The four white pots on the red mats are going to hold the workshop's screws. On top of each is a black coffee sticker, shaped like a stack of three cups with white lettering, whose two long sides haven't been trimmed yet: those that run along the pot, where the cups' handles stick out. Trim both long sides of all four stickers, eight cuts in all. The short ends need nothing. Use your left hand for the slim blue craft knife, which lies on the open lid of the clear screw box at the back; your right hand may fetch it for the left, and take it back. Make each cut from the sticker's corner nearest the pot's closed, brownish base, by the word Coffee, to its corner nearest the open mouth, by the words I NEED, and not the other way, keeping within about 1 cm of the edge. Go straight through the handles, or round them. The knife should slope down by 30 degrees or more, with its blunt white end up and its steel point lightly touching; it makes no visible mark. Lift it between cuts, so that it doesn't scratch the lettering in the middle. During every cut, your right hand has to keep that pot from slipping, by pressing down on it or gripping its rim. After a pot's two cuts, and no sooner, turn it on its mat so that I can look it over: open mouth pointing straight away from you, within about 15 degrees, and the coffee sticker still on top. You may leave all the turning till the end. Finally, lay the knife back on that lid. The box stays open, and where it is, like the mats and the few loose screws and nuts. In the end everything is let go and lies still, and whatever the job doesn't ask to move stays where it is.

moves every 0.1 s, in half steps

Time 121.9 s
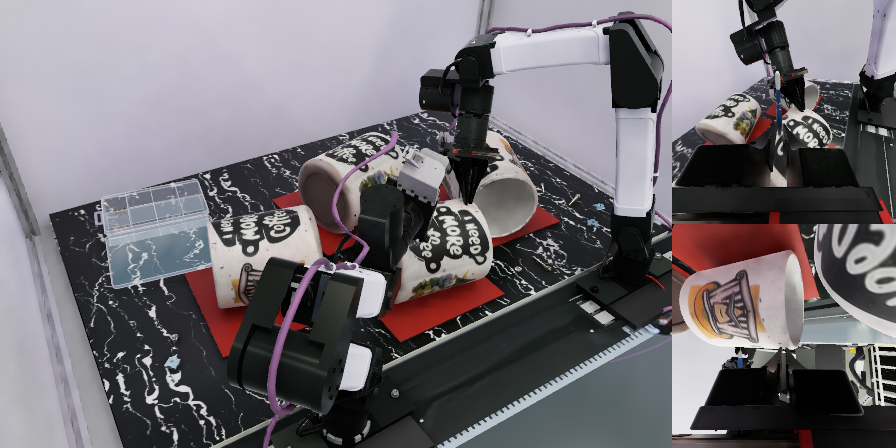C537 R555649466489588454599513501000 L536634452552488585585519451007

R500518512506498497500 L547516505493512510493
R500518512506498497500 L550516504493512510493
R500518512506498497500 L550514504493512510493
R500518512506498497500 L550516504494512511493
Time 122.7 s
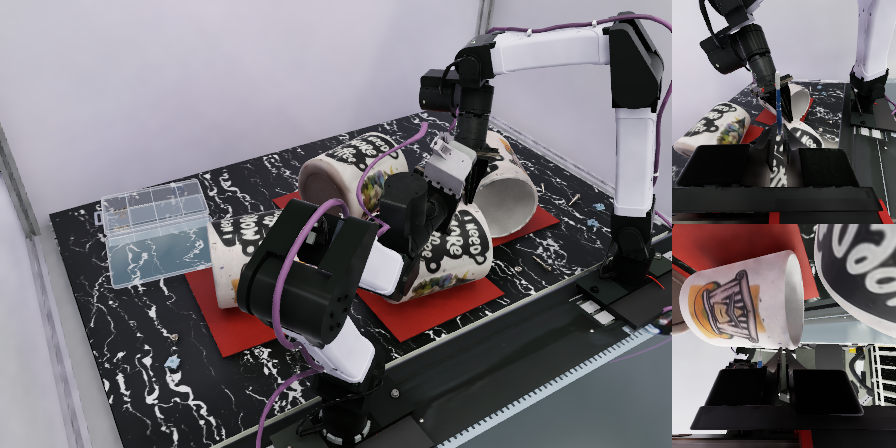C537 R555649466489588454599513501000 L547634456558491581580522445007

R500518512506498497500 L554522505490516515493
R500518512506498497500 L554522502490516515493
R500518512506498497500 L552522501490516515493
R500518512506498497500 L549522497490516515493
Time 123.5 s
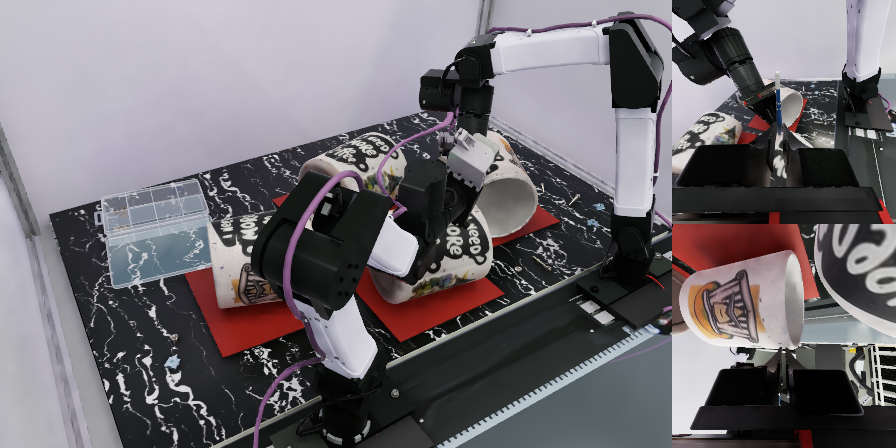C537 R555649466489588454599513501000 L556634459563496577576524439007

R503488511511498504500 L515470497493510508493
R506458510516500513500 L508460489500508504493
R507432508521500520500 L510452482507510499493
R498428512524498527500 L495446488508504498493
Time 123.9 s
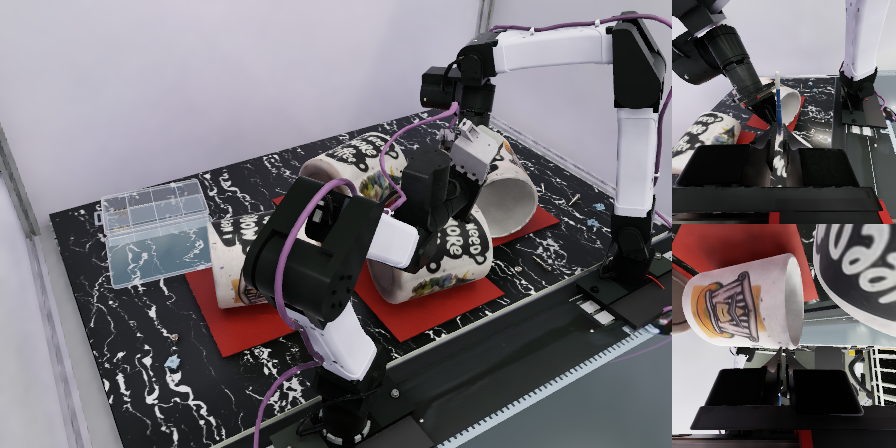C537 R556648466488589456599514501000 L556632459565500576574524437007

R485424515524498531500 L482442495506502497493
R464428519526496537500 L456440506502494496493
R447432521527494542500 L436436513498490495493
R456440517524494536500 L455450507497494496493
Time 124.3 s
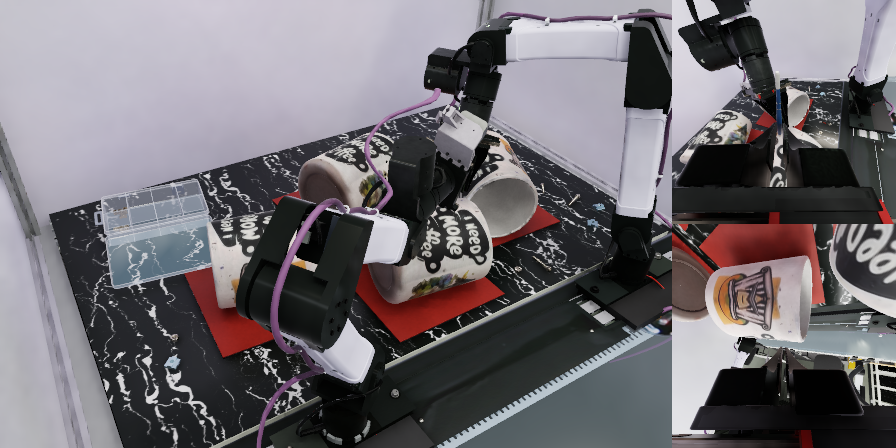C537 R552643468478590463597525505000 L548625460559497581579523443007

R449438513525492538500 L453464506492492498493
R441436511527490542500 L450476509487490500493
R435434510528488545500 L435480515484486500493
R425436507529486548500 L424474518485482499493
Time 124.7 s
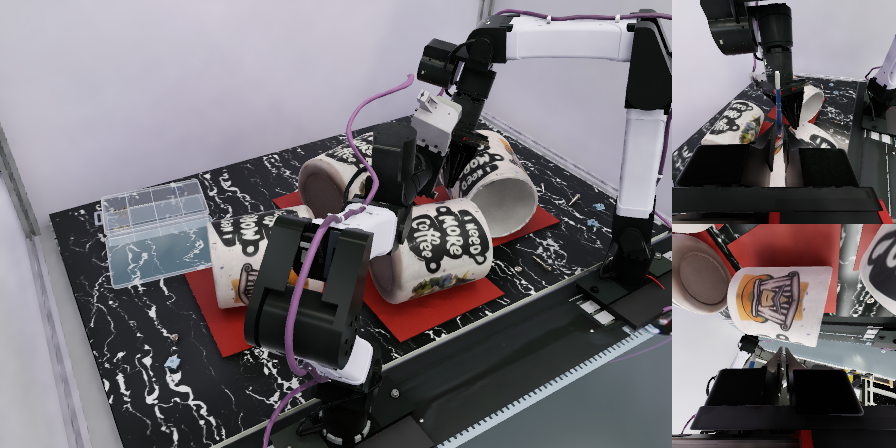C537 R545641468470590469593535512000 L537624464550501586584520450007

R421438507529486548500 L428478515483484498493
R415440506528486549500 L428484515479482497493
R409442505528486549500 L425488516477482497493
R402444504526486548500 L424488513475482496493
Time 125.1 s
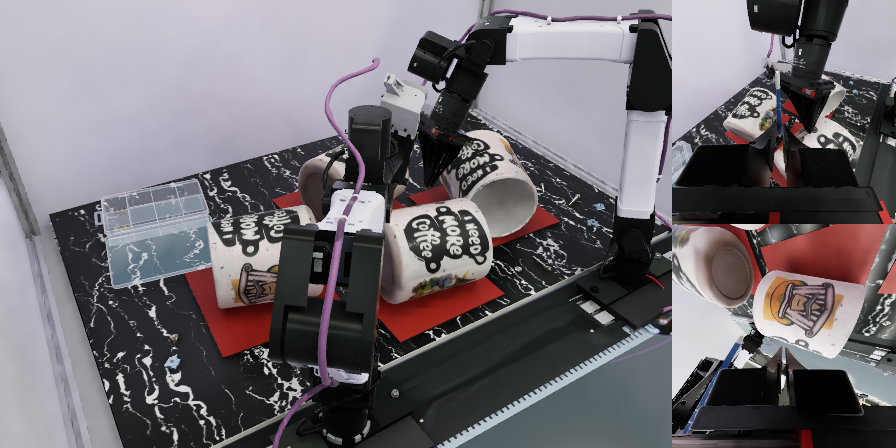C537 R536639466458587474585548522000 L522622468538509592591515462007

R400448505525486546500 L427492513475482496493
R396450503525486546500 L429500514473484495493
R393450503526488548500 L430504512471484491493
R398446504524490547500 L432506511473484492493
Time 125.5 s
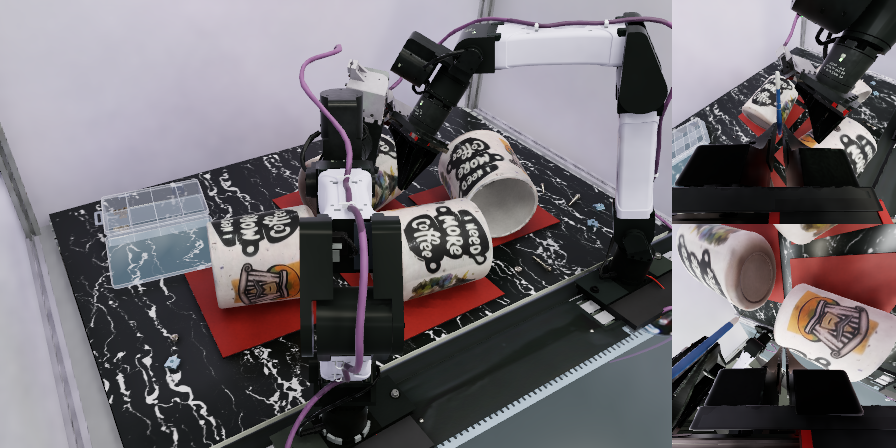C537 R526639465450583476577555531000 L510623471526518595596510472007

R393442501525490550500 L432504508473484487493
R388440501525490550500 L432504508473486487493
R393440501525492550500 L437502507474486486493
R389438499524492552500 L435504506473486483493
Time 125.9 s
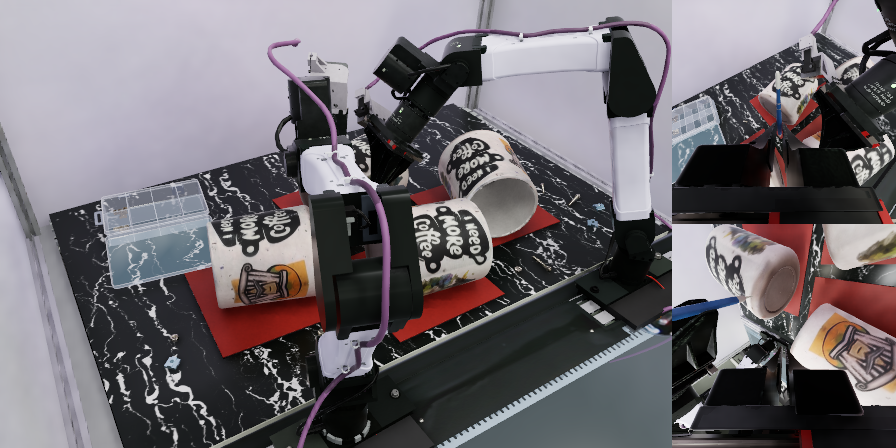C537 R512640462439577479566563540000 L494626475513531594599501486007

R386436500523494554500 L438510501472486480493
R398432504521496550500 L451508498477490480493
R398434504522496548500 L457514495476490478493
R407434504521498545500 L470514493477494476493
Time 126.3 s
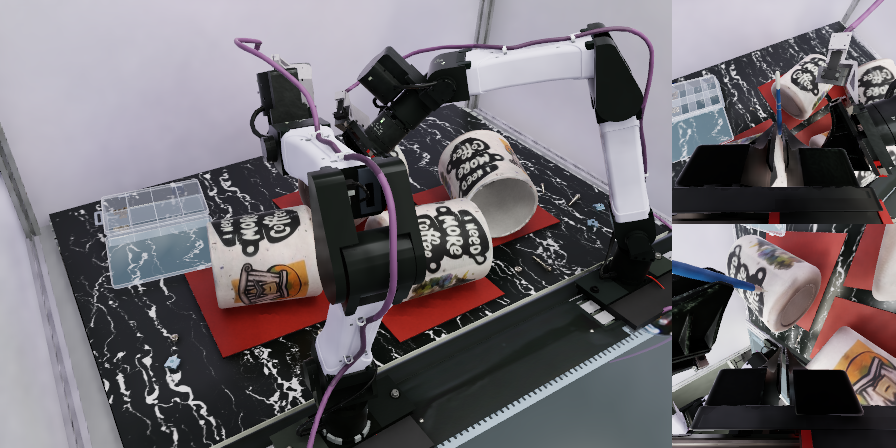C537 R501641459431570481557568546000 L482630475506542591600491498007

R409432503519498545500 L472512494477494476493
R429430505515500540500 L487502495485498482493
R437432507514500537500 L497502494486500483493
R442432510513502534500 L504498493490502485493
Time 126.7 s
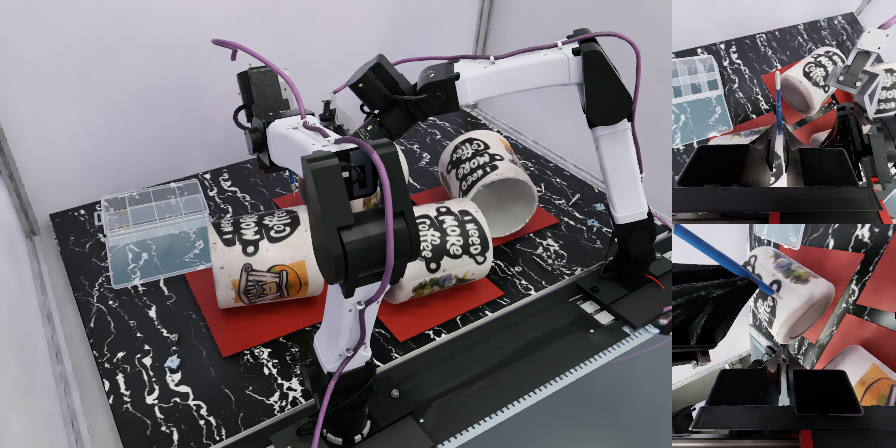C537 R494642458426565483550571550000 L477634475504550586598483505007

R445436509512502532500 L498496495492502486493
R449440506512500529500 L497494496493500487493
R451438505512500529500 L500492496493502487493
R453434506512500529500 L504490497495502488493
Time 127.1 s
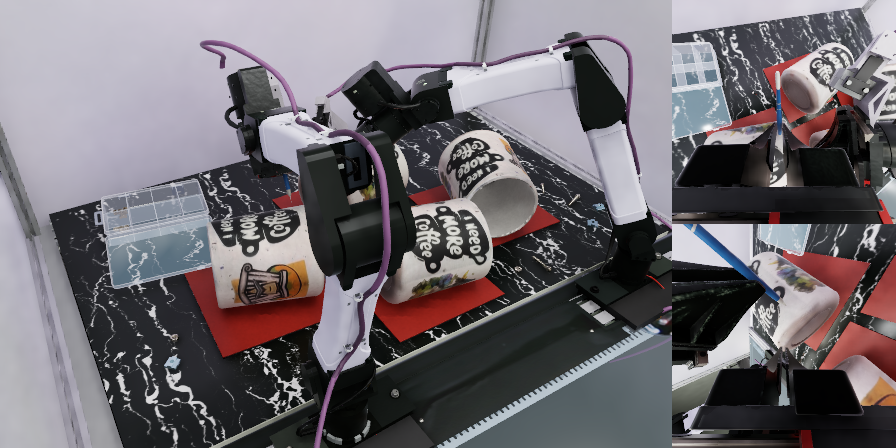C537 R491644458424563484549571551000 L475636474504554584597479508007

R453430506511502531500 L502488496495502488493
R453432506512502529500 L502490496495502488493
R457430508510502528500 L506486497496504491493
R463430509509500525500 L510484499499506493493
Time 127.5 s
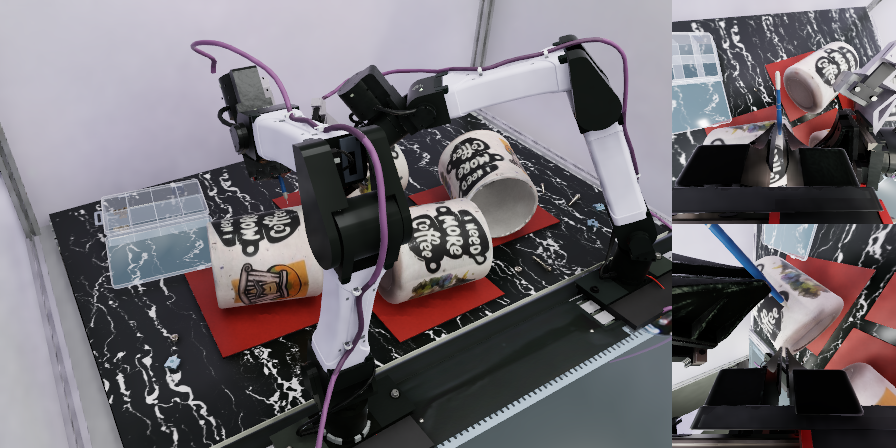C537 R488645457423561485546571553000 L473638474504557582596476512007

R469428511507500524500 L514480499501506494493
R472426510507500524500 L514478499502506496493
R474426511507502524500 L514478499502506496493
R474426511507502524500 L514478499502506496493
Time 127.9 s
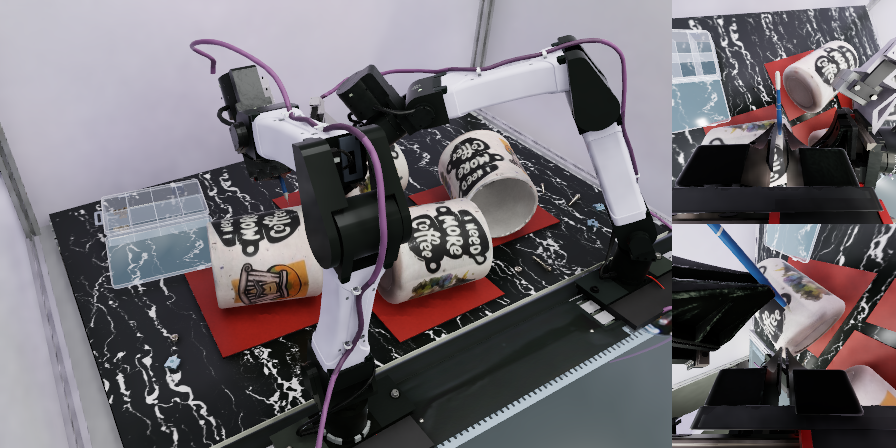C537 R487644458421560485545572553000 L473638474505557582596475512007

R476432510506502522500 L513480500504506497493
R485446508505500516500 L512486500504506497493
R495466504501500510500 L508492498
R501480503 L505494498
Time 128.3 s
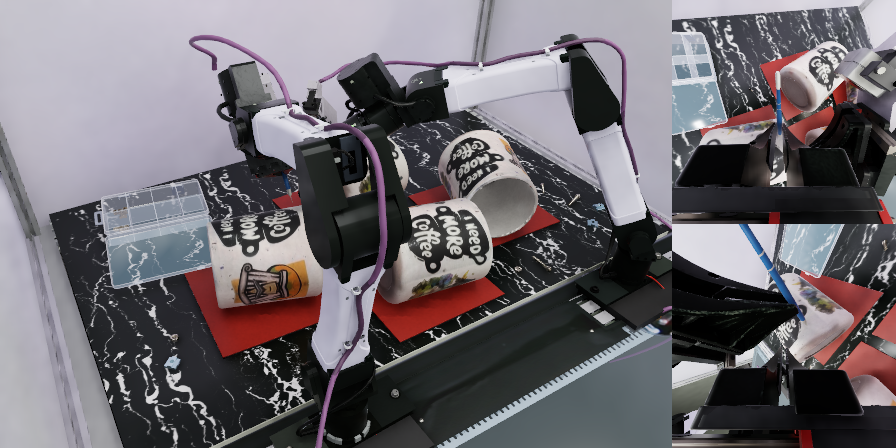C537 R483638458417554487539574555000 L475636474508557582596473509007

R506488501 L501494498
R506490501 L498492499
R506490501 L498494499
R507492499 L497492501
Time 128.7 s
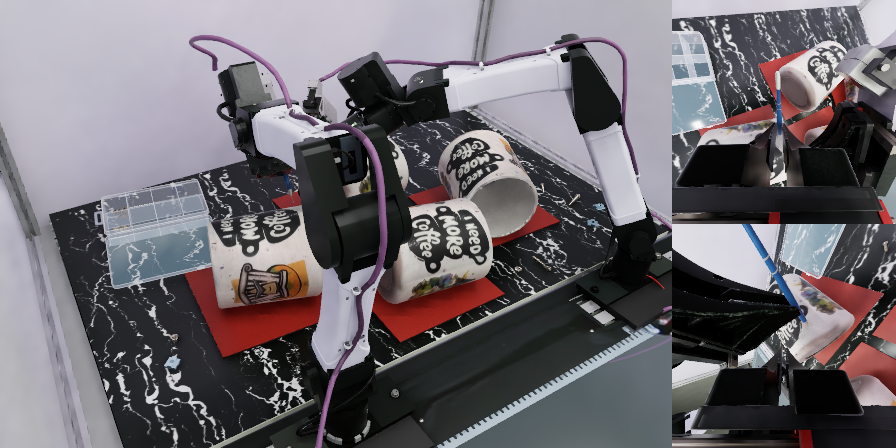C537 R483637458416553487538574555000 L475636474509557582596473509007

R505494498 L497494501
R504500497 L497496501
R504508497
R503512499
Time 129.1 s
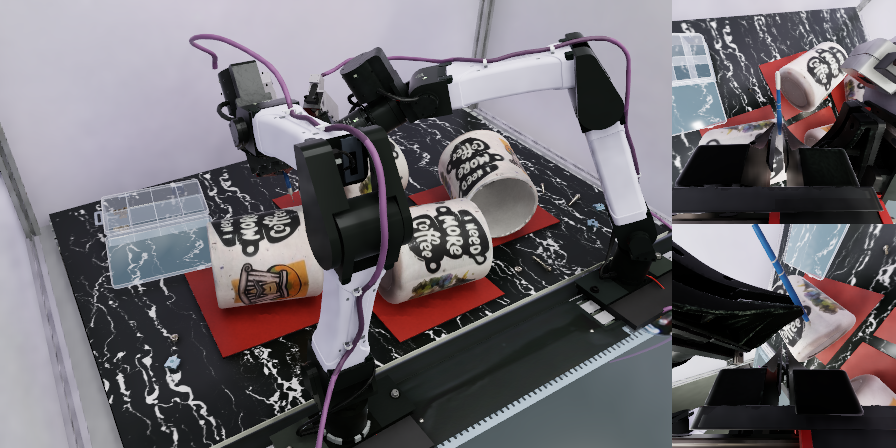C537 R484635458416552487537575555000 L475636474509556582596473508007

R503512499
R503512499
R501526498501500494500 L498502499
R500540500499502493500 L498504495
R499554502499502490500 L499506493
R499566502500502488500 L500508491
R496568503499502490500 L501516489499498502493
R494570503499502490500 L501522489
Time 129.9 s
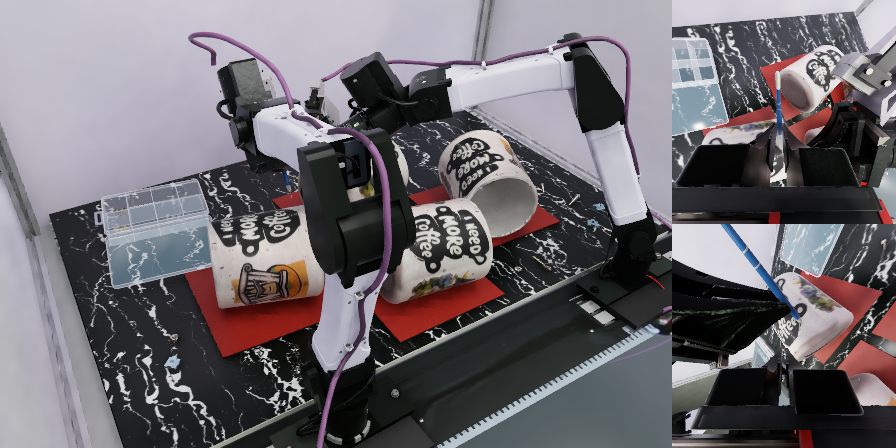C537 R484638458417554487539574555000 L475634473508555583596474508007

R494570503499502490500 L502528488
R493570505500502491500 L501530489
R494572503499502493500 L501530489
R494574503499502493500 L501530489
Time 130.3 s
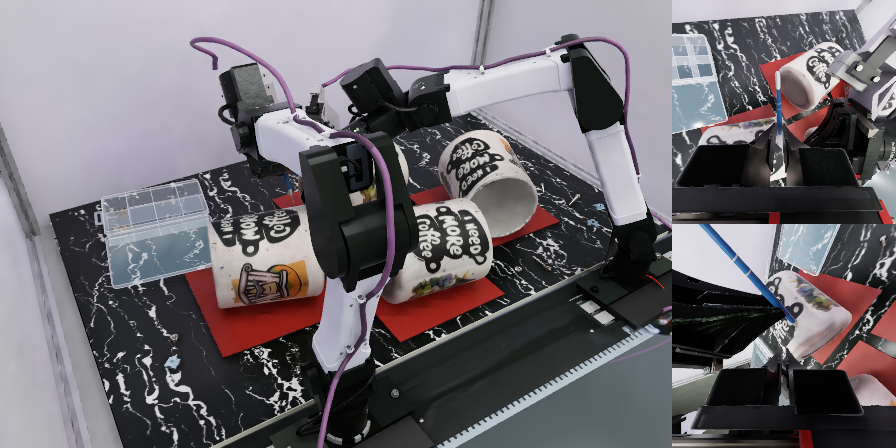C537 R485641458417554487539574555000 L475635472508555583596473509007

R494574503499502493500 L501528489
R491570504499502493500 L501528489
R491562504499502493500 L499528490
R491558504499502493500 L499528490
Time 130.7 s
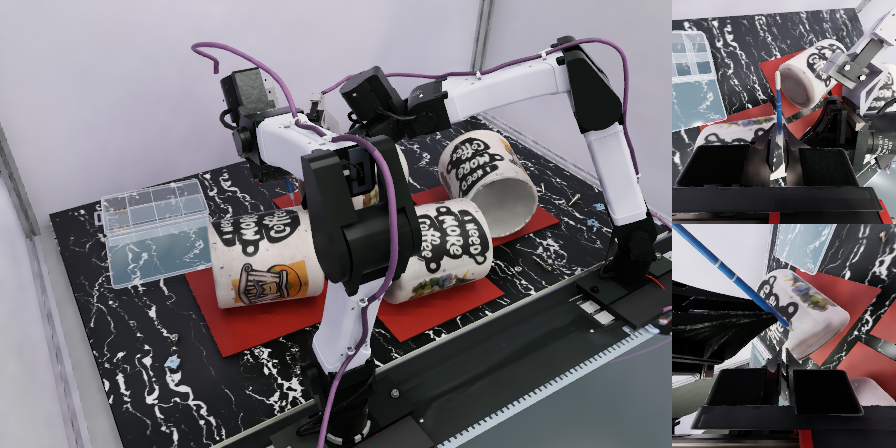C537 R484643458417554487539574555000 L476636471508555583596473509007

R494554503499502493500 L498526492
R494552503499502493500 L497524494
R496554503499502490500 L489522494496498503493
R496552503499502490500 L485522494
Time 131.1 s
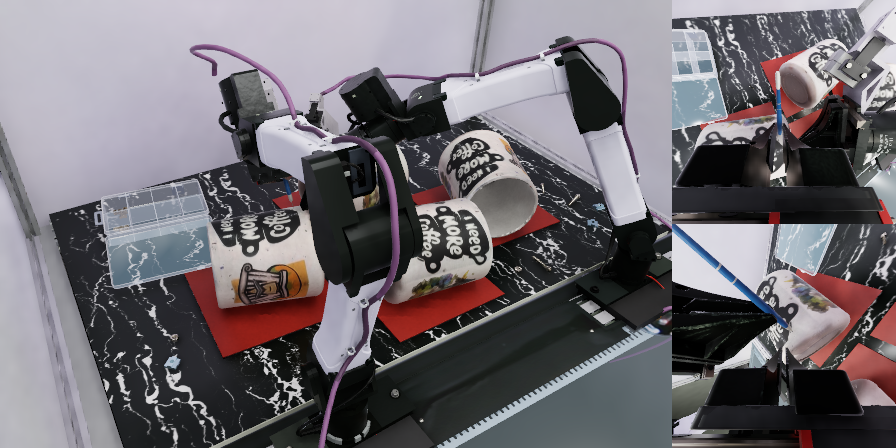C537 R484645458417554487539574555000 L475636470507555583596474510007

R498550504499502490500 L479524493497496505493
R499534502499500493500 L473526495496496507493
R504524502 L470528497495494509493
R506524501501500494500 L465530497494492511493
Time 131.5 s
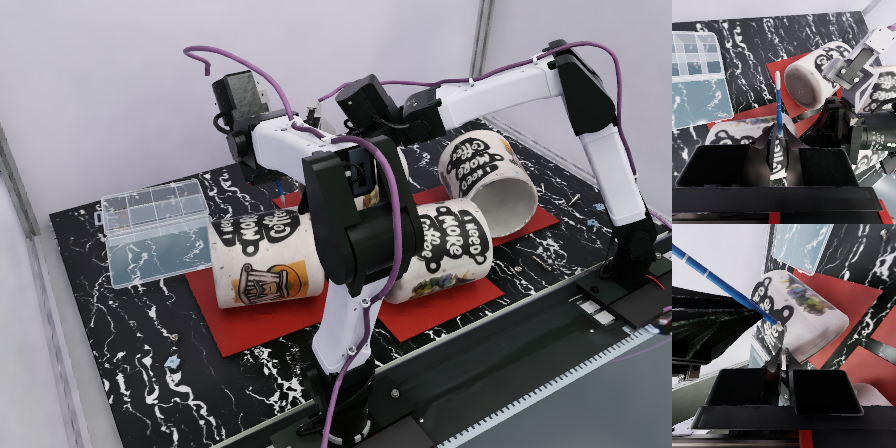C537 R483647459417554487539574554000 L471636470503554584596476512007

R507524499499500493500 L462532498493490512493
R507524499499500493500 L458534498493490512493
R509524500500500491500 L456536497492490511493
R509524500500500491500 L455536494492490511493
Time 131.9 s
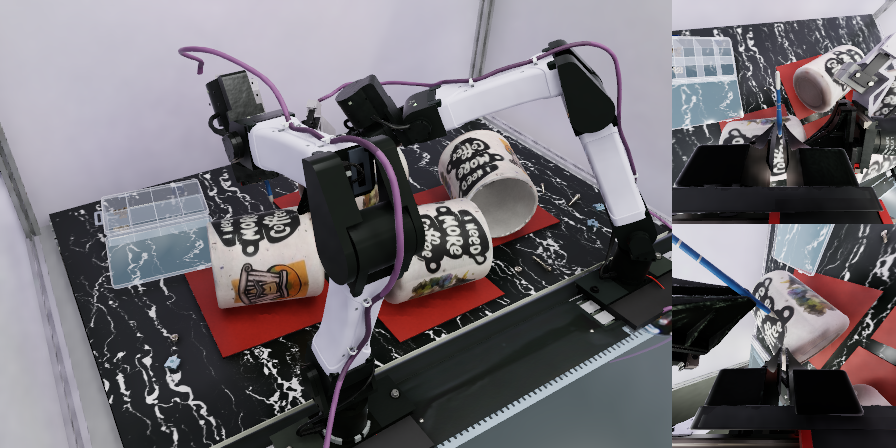C537 R483647459416553487539574554000 L467636469498554584597480515007

R509524500500500491500 L455538494490490510493
R509522500500500491500 L455536494492490511493
R509522500499500493500 L455534494493490510493
R509522500499500493500 L455532494493490510493
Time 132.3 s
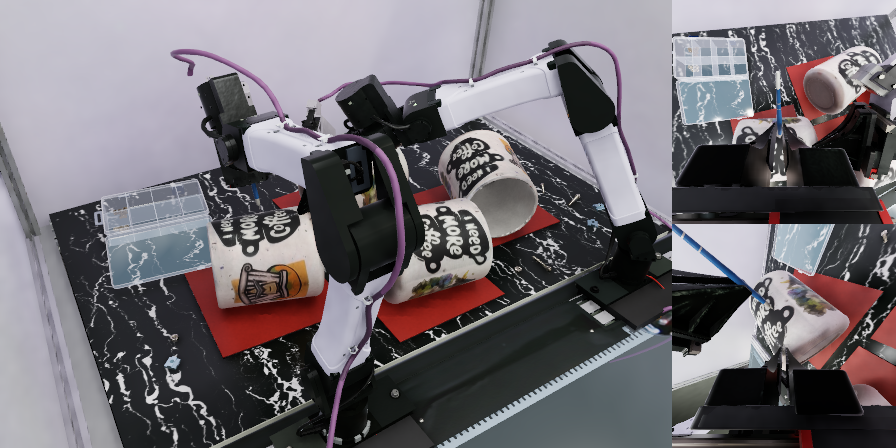C537 R483647459416553487539574554000 L461637468491555583597485521007

R509522500499500493500 L455534494493490510493
R507522499500500491500 L455534496491492509493
R507522499500500491500 L455534496492492507493
R507522499500500491500 L454534497492492507493
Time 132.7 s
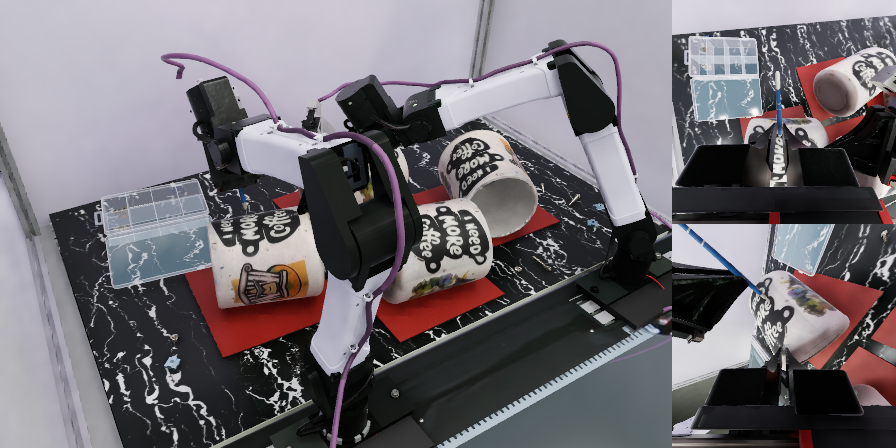C537 R482647459416553487539574554000 L455638467486555582596488525007

R509522500500500491500 L455528498493492508493
R509522500500500491500 L454528497492492507493
R509522500500500491500 L453526495492492507493
R509522500500500491500 L451526494492492507493
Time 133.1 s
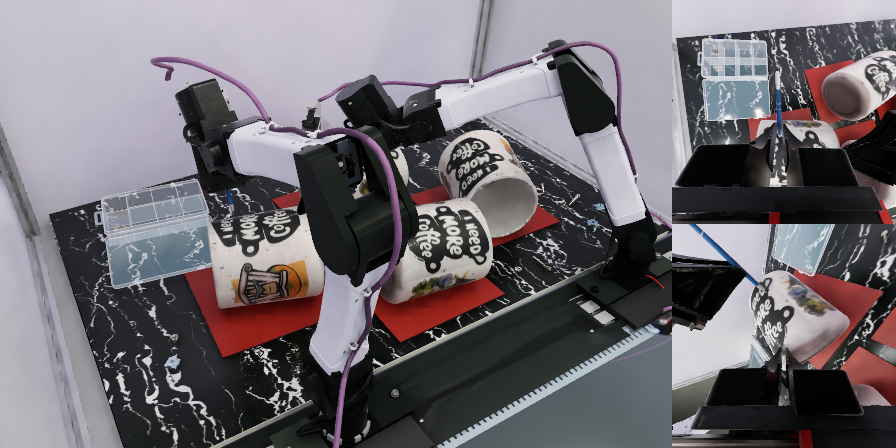C537 R482647459416553487539574554000 L450638466482555582596491528007

R509522500500500491500 L452524492493492505493
R509522500500500491500 L455524491493494505493
R509522500500500491500 L457522490493494505493
R509522500500500491500 L465520490494496503493
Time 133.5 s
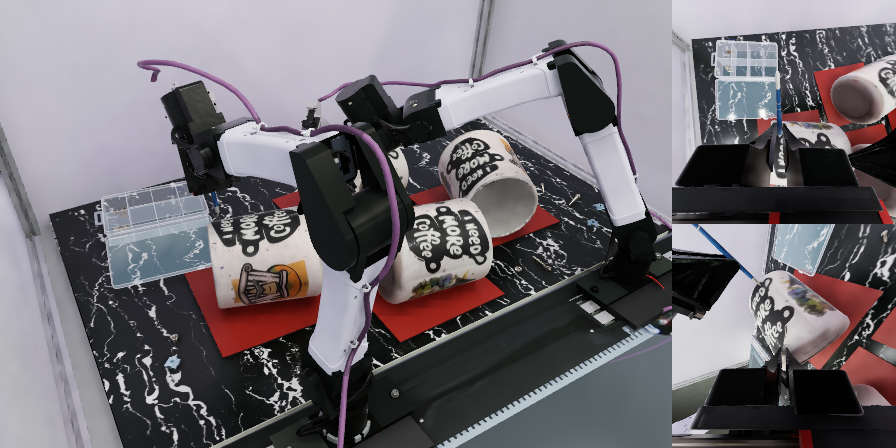C537 R482647459416553487539574554000 L444638464478554581595493531007

R509522500499500493500 L473522492492496502493
R509520500499500493500 L478522495492498502493
R509520500499500493500 L487508511493498501493
R509522500500500491500 L491492525493500501493
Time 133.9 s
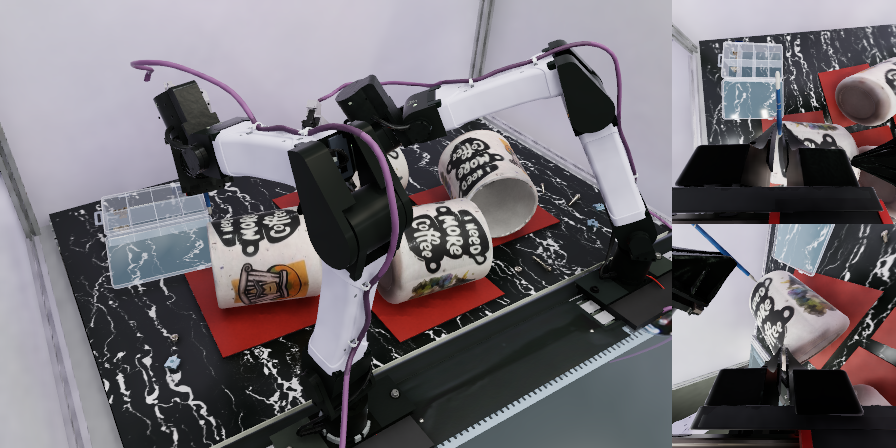C537 R482647459416553487539574554000 L441637464476554581595495532007

R507522499500500491500 L501484523494506499493
R509522500499500493500 L513488514492512498493
R507520499499500493500 L536494501491524495493
R509522500499500493500 L552494496490536493493
